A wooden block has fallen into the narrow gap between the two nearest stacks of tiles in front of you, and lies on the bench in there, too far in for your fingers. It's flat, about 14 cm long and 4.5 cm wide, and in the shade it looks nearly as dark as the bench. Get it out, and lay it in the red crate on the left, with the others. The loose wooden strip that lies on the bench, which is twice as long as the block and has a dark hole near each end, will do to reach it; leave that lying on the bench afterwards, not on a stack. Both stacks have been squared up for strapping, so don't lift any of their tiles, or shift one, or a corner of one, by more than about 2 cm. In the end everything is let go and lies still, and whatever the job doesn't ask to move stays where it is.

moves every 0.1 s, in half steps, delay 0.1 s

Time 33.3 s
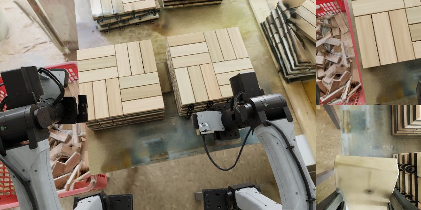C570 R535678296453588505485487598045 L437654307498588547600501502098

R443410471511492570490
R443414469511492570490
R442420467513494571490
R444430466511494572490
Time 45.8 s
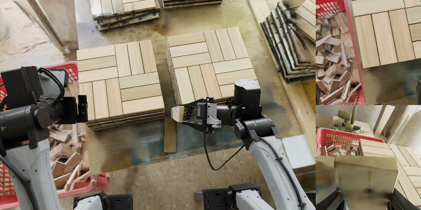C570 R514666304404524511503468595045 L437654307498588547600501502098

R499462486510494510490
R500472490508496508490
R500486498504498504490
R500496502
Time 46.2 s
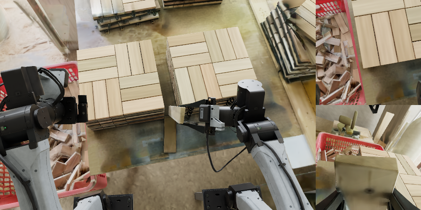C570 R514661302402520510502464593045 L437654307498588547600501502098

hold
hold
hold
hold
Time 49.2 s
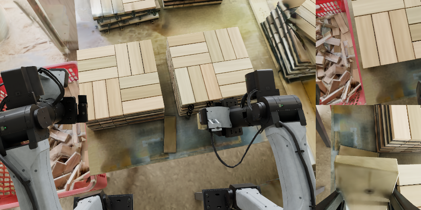C570 R535673300442580511487477596045 L437654307498588547600501502098

R542582492488502455490
R544586496490504454490
R536578492490502460490
R540584494490504458490
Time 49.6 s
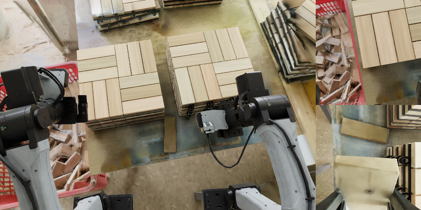C570 R540683300459591510483482597045 L437654307498588547600501503098

R542586498492504454490
R540580496490504458490
R542586496490504456490
R546588498492504454490
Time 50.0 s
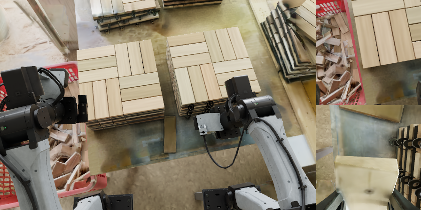C570 R545694302476597508482487597045 L437654307498588547600501503098

R542586494492502456490
R544588494494502456490
R548588496494504454490
R546586496496504454490
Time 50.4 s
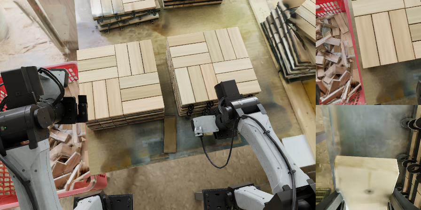C570 R550706303494600507481492598045 L437654307498588547600501503098

R544584496496502456490
R542576496496502460490
R540566494496502464490
R536556492497502468490
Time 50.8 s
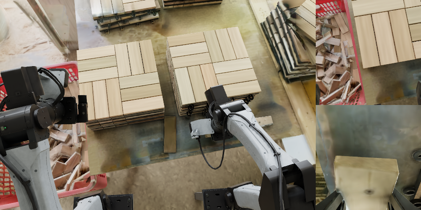C570 R554718305510599506481496598045 L437654307498588547600501503098

R527538487497500476490
R525532483495500480490
R523530479493500480490
R523534475491498480490
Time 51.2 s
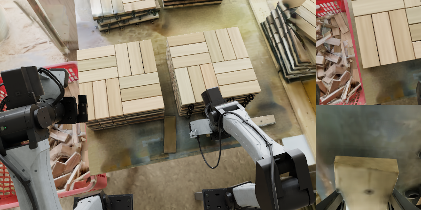C570 R556723307517598508482495598045 L437654307498588547600501503098

R521534471489498482490
R521530471491498482490
R519528473491500484490
R517528471489498486490
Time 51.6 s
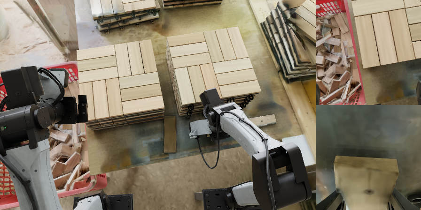C570 R557727307521597508482496598045 L437654307498588547600501503098

R517528469489498488490
R515524467488498491490
R512518465488498491490
R512516465488498491490
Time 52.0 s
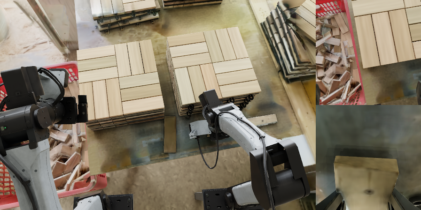C570 R558728308523597509482495598045 L437654307498588547600501503098

R510514465488498491490
R510514465488498493490
R510514463488498493490
R511514467488498493490
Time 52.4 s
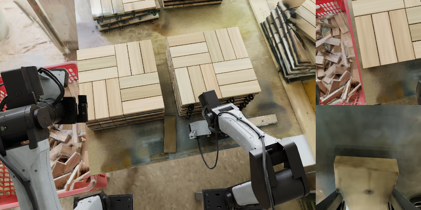C570 R558729307524597509482496598045 L437654307498588547600501503098

R509508476490500494490
R505504482492500496490
R503500486494500498490
R504500490
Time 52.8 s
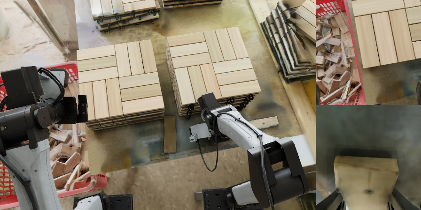C570 R559730304527596505481500598045 L437654307498588547600501503098

R502498496
hold
hold
hold
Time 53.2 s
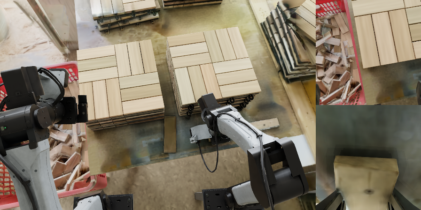C570 R559731303527596503481502598045 L437654307498588547600501503098

hold
R500498502502500500518 L508504500
R500498502502500500518 L516506497
R500498502502500500516 L534516496500500500494
L550520494502500500494
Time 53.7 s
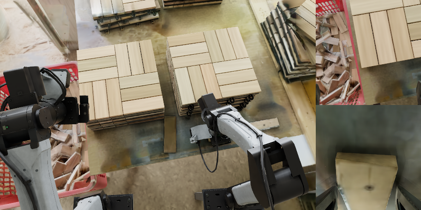C570 R559731303527596503481502598061 L439656307499589546600500502097

R498490502 L562524493504498500491
R498480502 L564524495506496500494
R506452502502500502505 L562524497506494500492
R512424505502500502505 L560524499506492500495
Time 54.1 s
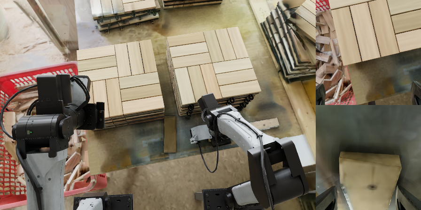C570 R559730302527596502481503598062 L450660305501589545600500497086

R526408509504500502507 L552524502506490500495
R542408506502500500505 L544522504506488500500
R552418496 L536520504508488500500
R556422491496496498505 L536520504508488500500
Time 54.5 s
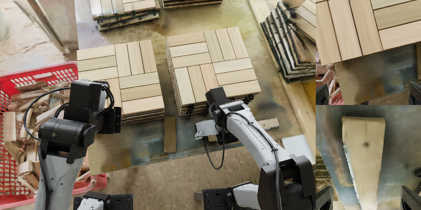C570 R563717304526596505483499599070 L461665303502589545600500496081

R556422493496494500500 L536522502508490500500
R560420493498494500500 L538520502508492500500
R544440496498492500500 L524514505506492500500
R542440496498492500500 L530518505506492500500
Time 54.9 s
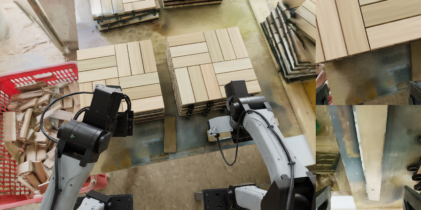C570 R572706303526596504485500599075 L468670302502589545600500496081

R546436496496492500500 L540524502506492500500
R548434500500494500500 L544530500506494502500
R538444500502494500505 L548536502506492502500
R526458497500492500505 L552542504506490502500
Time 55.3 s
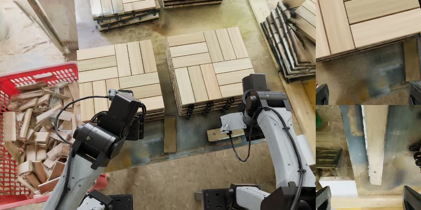C570 R580698303527596503484501599076 L475674301502589546600500495081

R518468497498492500500 L548542506504492500500
R510476502 L548546506504492500500
R504482504 L550548508506490500500
R502488504 L560554503506492500500
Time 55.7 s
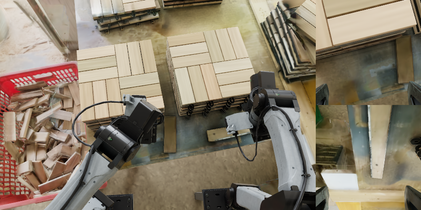C570 R582694302527596502482503598079 L484681300502589546600500495081

R504488508 L560562505506492500500
R504488508 L558562505508492500500
R504488510 L558562505508492500500
R502490508 L544542508508492498500
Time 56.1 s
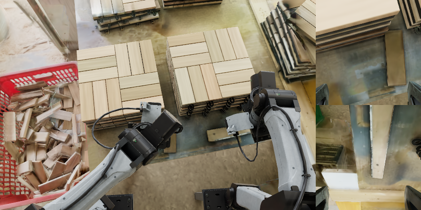C570 R582694302527596502481503598079 L494691298502589546600501494081

R500494506 L541546510508492498500
L540552508508492500500
L546566504506494502500
L534552502506496502500
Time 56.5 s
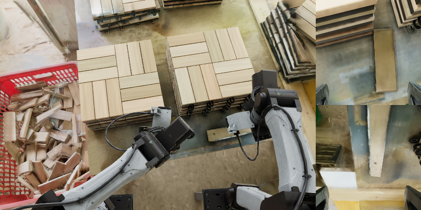C570 R582693303527596503480502598079 L502699298502588547600500495081

L524544507508494500500
L520536507508494498500
L520538507506496500500
L516540503504496502500
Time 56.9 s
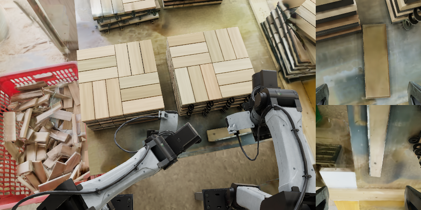C570 R582693303527596503480502598079 L507707298503588547600499495081

L512532503504496502500
L508526504504496504500
L504524502504496504500
L502522502504498504500
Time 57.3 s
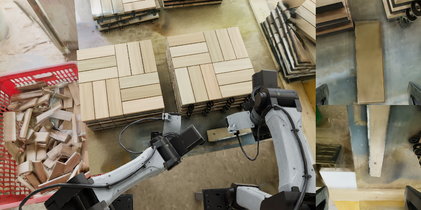C570 R582693303527596503480502598079 L510711298503588548600499496081

L502524500504498504500
L502524500504498506500
L500522500502498506500
L496516500502498506500
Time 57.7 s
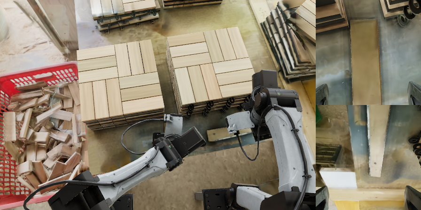C570 R582693303527596503480502598079 L512713298504588548600498495081

L492512500502496506500
L490510500502496506500
L490510500502498506500
L490508500502498506500
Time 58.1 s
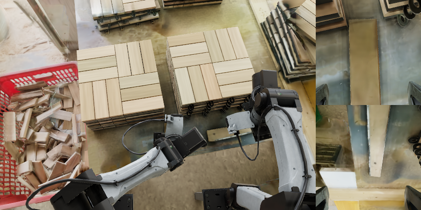C570 R582693303527596503480502598079 L512714298503587549600498496081

L494506500
hold
hold
hold
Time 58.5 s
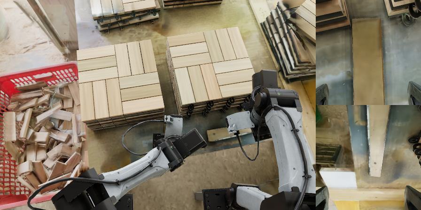C570 R582693303527596503480502598079 L511715298501587549600501497081

hold
L500508500
L500514502
L498532506
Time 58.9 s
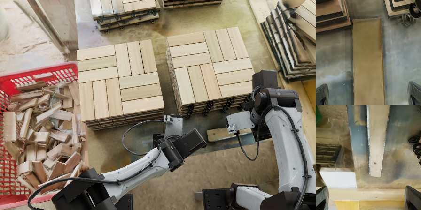C570 R582693303527596503480502598079 L511716298501587550600501497081

L500544508498498500500
L500534510
L504530510
L505524512
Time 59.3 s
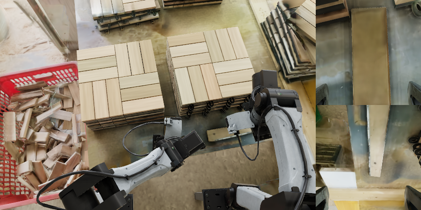C570 R582693303527596503480502598079 L510722298499587548600503497081

L503526512
L501526512
L502516510
L502512510
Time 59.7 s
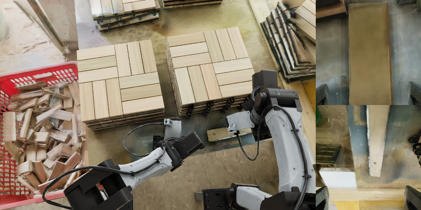C570 R582693303527596503480502598079 L511726299499587549600502498081

L502512508
L500518506
L498518504
L498514504
